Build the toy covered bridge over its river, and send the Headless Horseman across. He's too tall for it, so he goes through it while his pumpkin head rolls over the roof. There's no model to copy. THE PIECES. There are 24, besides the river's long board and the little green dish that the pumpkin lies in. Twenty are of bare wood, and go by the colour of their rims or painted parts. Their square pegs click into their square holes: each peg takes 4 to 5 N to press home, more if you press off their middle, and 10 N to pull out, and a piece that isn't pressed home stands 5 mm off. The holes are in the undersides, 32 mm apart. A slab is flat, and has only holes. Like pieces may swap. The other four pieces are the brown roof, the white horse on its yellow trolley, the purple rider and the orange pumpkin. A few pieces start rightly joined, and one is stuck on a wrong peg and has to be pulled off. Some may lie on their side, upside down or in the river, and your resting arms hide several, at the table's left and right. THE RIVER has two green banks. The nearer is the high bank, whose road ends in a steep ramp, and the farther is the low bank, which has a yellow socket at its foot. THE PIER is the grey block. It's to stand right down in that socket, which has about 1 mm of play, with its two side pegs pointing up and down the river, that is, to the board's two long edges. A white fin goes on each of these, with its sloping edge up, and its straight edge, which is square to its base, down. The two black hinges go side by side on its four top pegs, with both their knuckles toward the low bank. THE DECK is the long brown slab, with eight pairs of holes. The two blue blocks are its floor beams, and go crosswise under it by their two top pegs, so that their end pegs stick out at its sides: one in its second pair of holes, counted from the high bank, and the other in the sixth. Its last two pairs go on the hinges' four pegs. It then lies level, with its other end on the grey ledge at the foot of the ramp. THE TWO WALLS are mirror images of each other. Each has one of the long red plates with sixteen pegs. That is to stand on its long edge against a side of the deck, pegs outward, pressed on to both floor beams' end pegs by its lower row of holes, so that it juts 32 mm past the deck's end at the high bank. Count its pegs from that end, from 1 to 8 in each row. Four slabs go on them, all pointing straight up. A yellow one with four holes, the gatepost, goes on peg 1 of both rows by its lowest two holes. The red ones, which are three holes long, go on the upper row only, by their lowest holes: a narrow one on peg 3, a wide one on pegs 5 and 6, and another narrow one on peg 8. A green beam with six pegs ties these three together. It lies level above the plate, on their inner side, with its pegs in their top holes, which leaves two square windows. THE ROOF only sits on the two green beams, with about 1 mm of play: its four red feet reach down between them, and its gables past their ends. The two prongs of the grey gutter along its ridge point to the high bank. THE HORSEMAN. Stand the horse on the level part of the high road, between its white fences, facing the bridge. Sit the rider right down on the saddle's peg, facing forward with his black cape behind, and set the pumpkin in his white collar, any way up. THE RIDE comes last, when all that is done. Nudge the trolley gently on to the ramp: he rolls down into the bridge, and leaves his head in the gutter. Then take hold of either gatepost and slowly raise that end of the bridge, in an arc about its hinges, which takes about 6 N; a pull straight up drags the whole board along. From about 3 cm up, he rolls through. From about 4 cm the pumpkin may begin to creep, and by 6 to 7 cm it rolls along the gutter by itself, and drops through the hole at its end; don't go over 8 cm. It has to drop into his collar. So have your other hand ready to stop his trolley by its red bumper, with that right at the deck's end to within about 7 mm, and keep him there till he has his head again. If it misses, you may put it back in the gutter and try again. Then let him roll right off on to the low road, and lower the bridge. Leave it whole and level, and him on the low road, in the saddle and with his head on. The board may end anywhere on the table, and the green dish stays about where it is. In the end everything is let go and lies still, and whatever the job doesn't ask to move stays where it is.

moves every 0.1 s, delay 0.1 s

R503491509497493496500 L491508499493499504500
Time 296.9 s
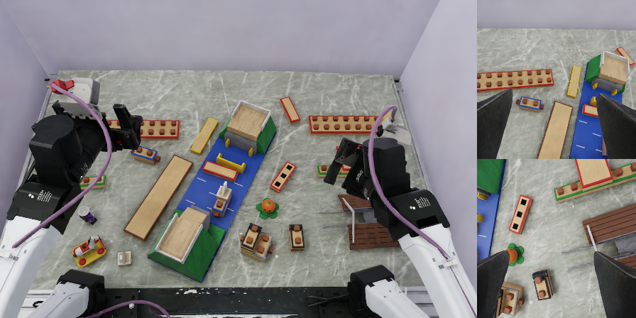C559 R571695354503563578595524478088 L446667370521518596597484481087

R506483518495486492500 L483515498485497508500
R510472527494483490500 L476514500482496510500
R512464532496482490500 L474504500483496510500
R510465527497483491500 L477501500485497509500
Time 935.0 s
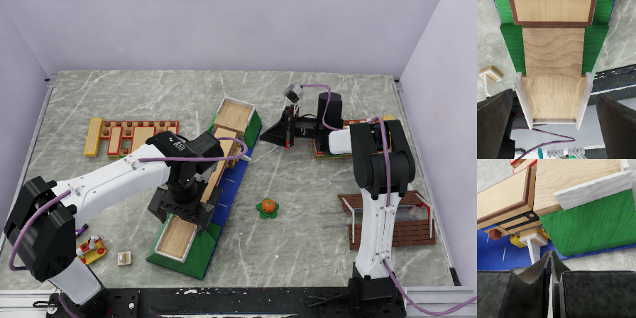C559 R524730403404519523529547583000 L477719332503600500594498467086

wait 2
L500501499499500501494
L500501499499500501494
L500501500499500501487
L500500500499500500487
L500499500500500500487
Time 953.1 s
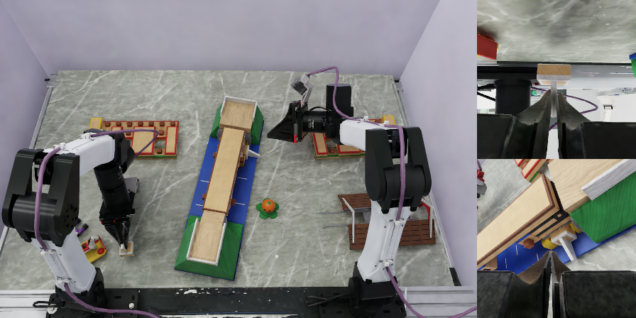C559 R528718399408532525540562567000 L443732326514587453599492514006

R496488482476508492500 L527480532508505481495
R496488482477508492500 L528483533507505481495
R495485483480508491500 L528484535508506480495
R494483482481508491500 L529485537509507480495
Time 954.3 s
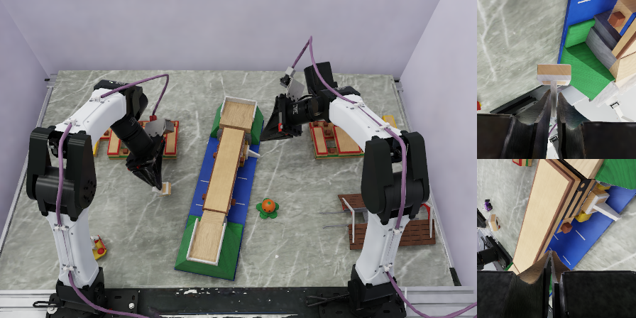C559 R523714390427565518568571518000 L462722360547584471585449489006

R497494482486508488500 L523492531515511480495
R497497481484510486500 L523492532516512479495
R496499480483511483500 L525491540520514477495
R494504478481512482500 L526492542522516476495
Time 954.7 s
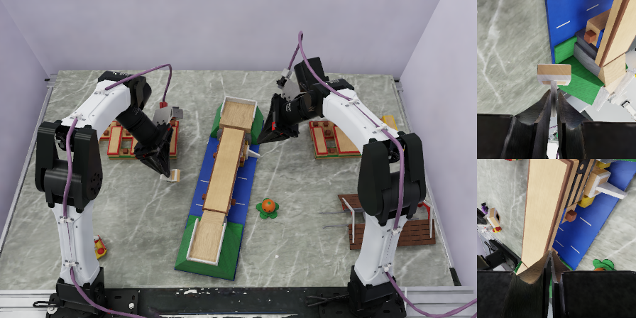C559 R520711387436575516576565505000 L466722369556579475576439476006

R496513477480513480500 L523492540523516476495
R498519477479514478500 L521492539524517477495
R499523477481514476500 L520492537525517477495
R499523477483514476500 L519492535526517477495
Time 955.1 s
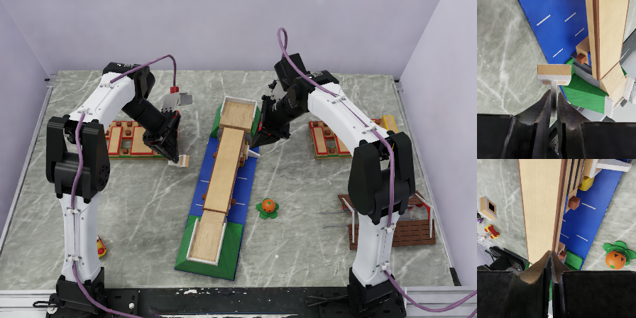C559 R516714383451587510586550489000 L471721379565573479560434456006

R498525479485514476500 L517492532527517478495
R497527481487513476500 L516492532528517478495
R497533483490510480500 L514492531528517478495
R498537483491506484500 L513492532529517478495
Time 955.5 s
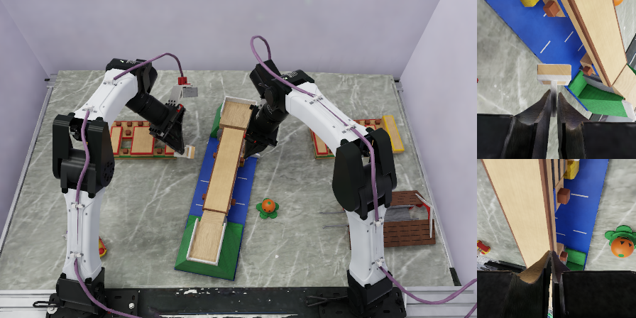C559 R512721379469595504592531476000 L475722386572566481542436436006

R503528486494504489500 L511493530530516479495
R507520489495503492500 L510493528530516479495
R509513491496502494500 L509493527531516479495
R508509493497501495500 L508494528531515479495
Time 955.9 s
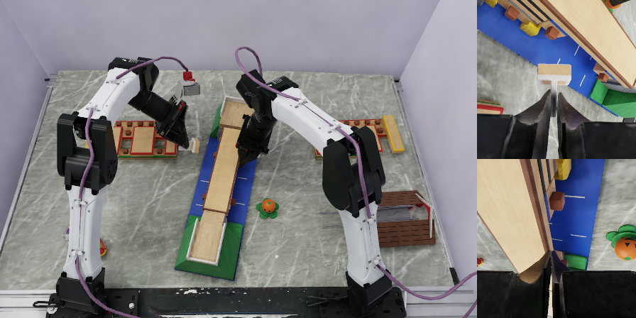C559 R511726377474597502593525473000 L477722390578560482523447419006

R507509493497501496500 L506495527532515480495
R507509493497501496500 L505494526532514480495
R506508492497501496500 L504495524533514481495
R504505494498500497500 L502497523532514481495
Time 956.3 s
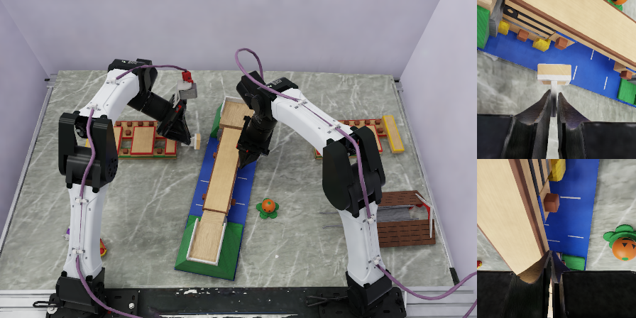C559 R512727376477597501593523472000 L478724395583554484505465407006

R502502496 L499510525531515484495
R501501496 L496524528530516487495
R501501497 L497520524524512490495
R501501497 L504519520519509492495
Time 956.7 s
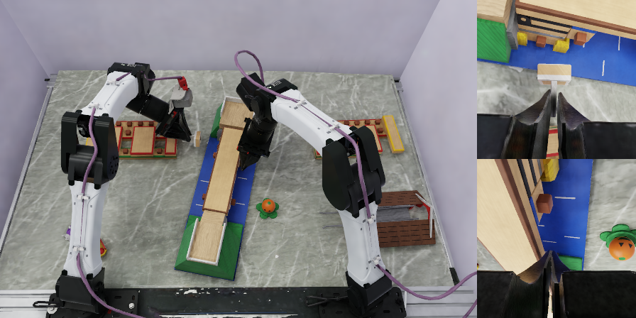C559 R513728376478598501593521472000 L477732400585550483488487402006

L509514516516507494495
L513514518515506494495
L512515518513504495495
L517508512510504495495
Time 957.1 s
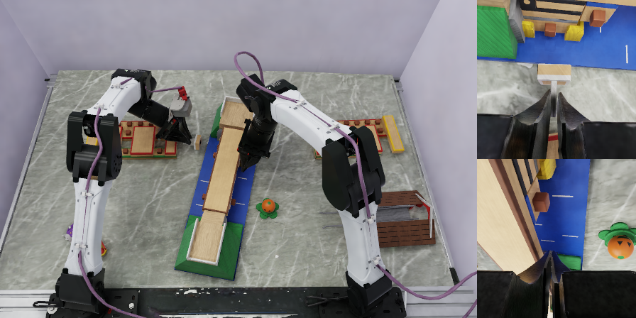C559 R513728375478598500594521471000 L478738403585550483484494402006

L520499507509503495495
L520494504507502495495
L518494502505501496495
L515491501504500496495
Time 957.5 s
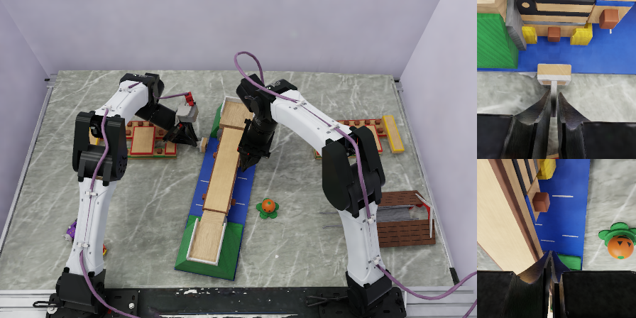C559 R513728375478598500594521471000 L482741403584550482480497402006

L514489501504499496495
L515489500503500497495
L517489499503501497495
L516489499503501497495
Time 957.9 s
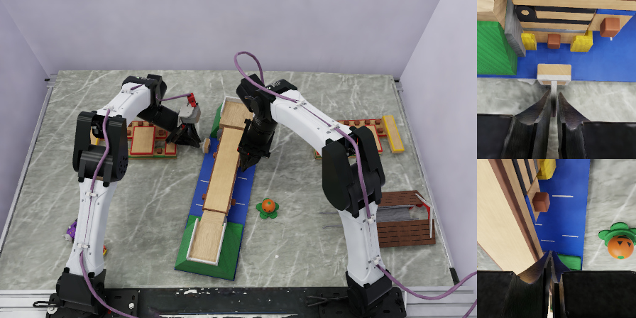C559 R513728375478598500594521471000 L484741402585549482481496402006

L512489501504500497495
L508489502504500497495
L506489503504500497495
L505489503504500498495
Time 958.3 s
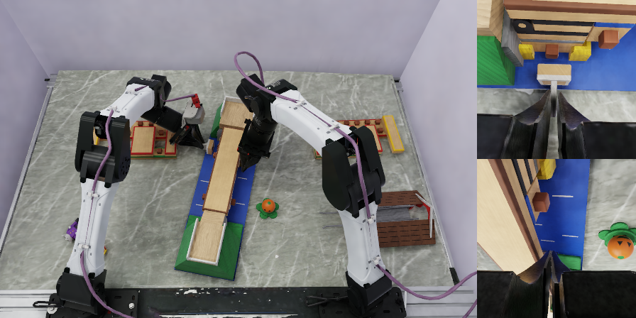C559 R513728375478598500594521471000 L486741402585549482481496402006

L505489503504500498495
L505489503504500498495
L505489502504500498495
L505489502503500498495
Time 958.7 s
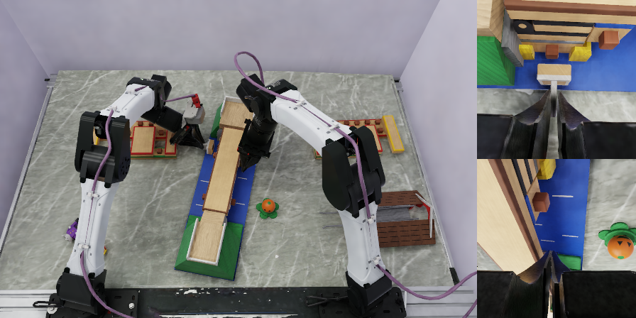C559 R513728375478598500594521471000 L487741401585549482481496402006

L503489502503500498495
L501490504503500498495
L499492504
L498494502
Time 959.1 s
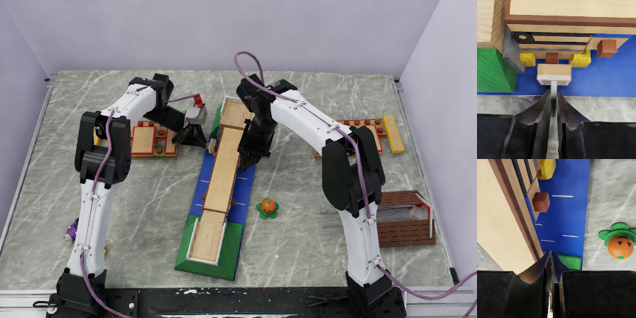C559 R513728375478598500594521471000 L488739401585549482481499402006

L498497502
L499498502
L499498501
L499498501
L500498501
L501498501
L501498501
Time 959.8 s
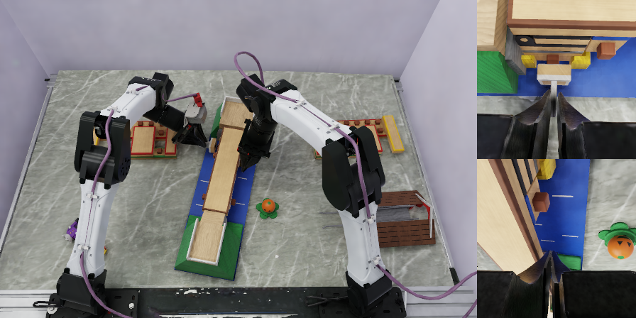C559 R513728375478598500594521471000 L488739401586549482481499402006

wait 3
L500502501
L501504501500500501495
L501506501
L501508501500499502495
L499509502
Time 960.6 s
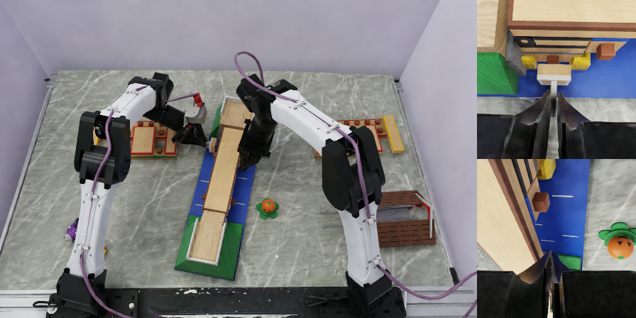C559 R513728375478598500594521471000 L488738402586548483480500402006

L499510502
L498510499498499503495
L498510498497499503495
L497510497497499503495
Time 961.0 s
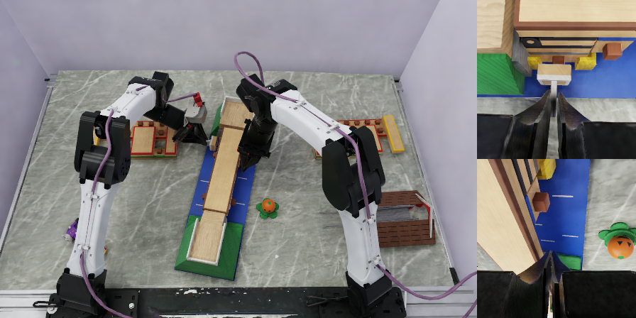C559 R513728375478598500594521471000 L488738403586548484480502402006

L497510497497499503495
L497510497497499503495
L497509497497499503495
L497509497497499503495
L497509498498499503495
L498508498498499502495
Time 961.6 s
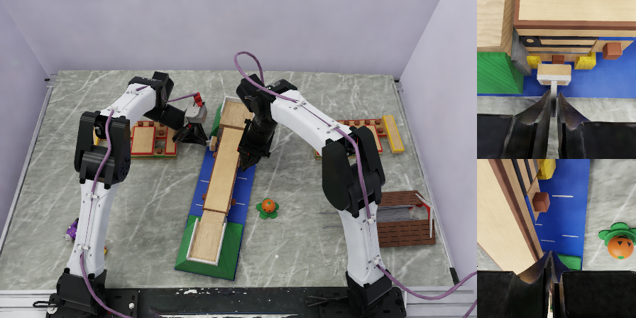C559 R513728375478598500594521471000 L488739403586549484481500402006

L499506499
L500503500
hold
hold
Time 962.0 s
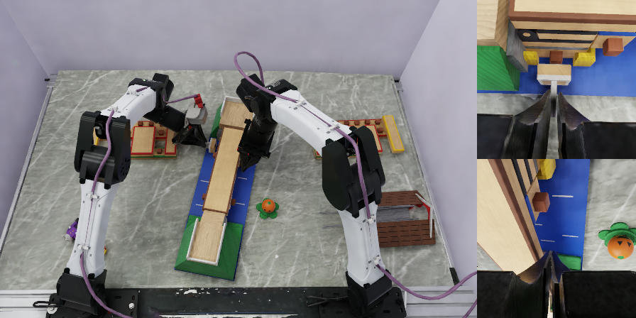C559 R513728375478598500594521471000 L488740402585550484482499402006

hold
L501502499
L502502498
L502502497
L502501498
L502499498
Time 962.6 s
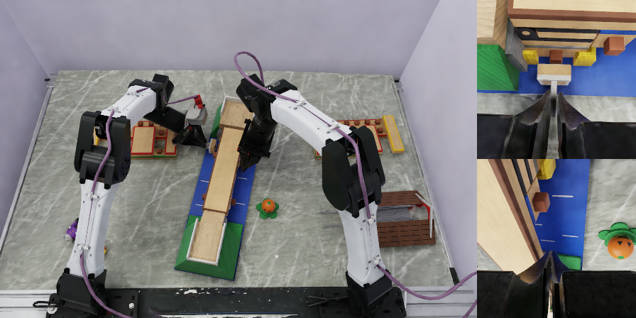C559 R513728375478598500594521471000 L488741402585550484482499402006

L502499498
L502500498
L502500498
L502500498
L502499498
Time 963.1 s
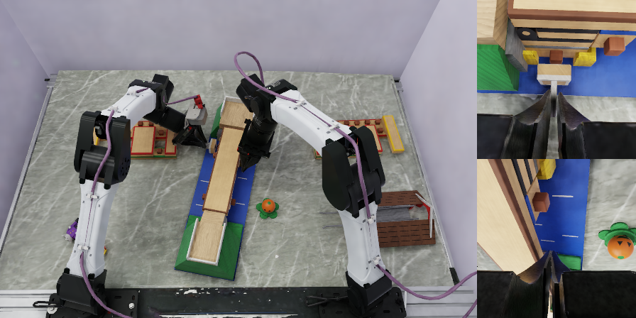C559 R513728375478598500594521471000 L488741402585550484482499402006

L502500498
L501500499
L501499499
L501499499
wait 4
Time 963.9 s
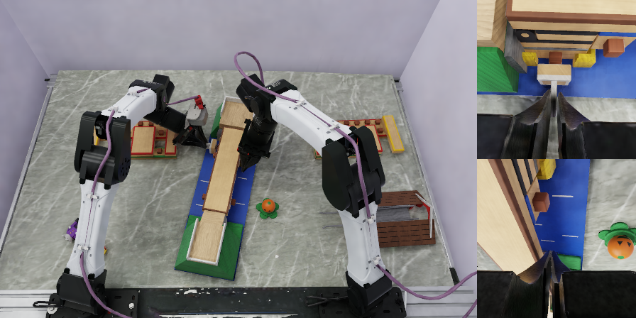C559 R513728375478598500594521471000 L488741402585550484482499402006

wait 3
L501499500
L503499500
L504499500
L504500500
L507498498500501500495
L510497497500502499495
L510497497
